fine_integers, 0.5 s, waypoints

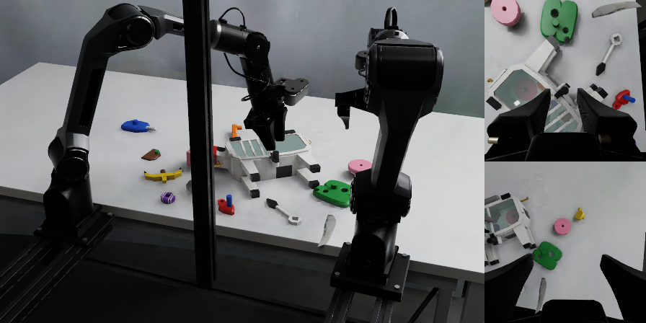R 249 -261 181, 47 6 -88, 14 -99 0, 100. L 263 -52 107, -6 -27 -96, -97 23 -1, 38. Camera -943 -322 740, 84 24 -49, 27 -96 0
24870,-26068,18051,-30132,-2089,-7516,9980,26295,-5186,10672,18092,-22841,2668,3817

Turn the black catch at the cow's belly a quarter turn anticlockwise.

24872,-26068,18047,-30132,-2090,-7515,9980,26180,-5278,8719,17978,-22878,2476,3836
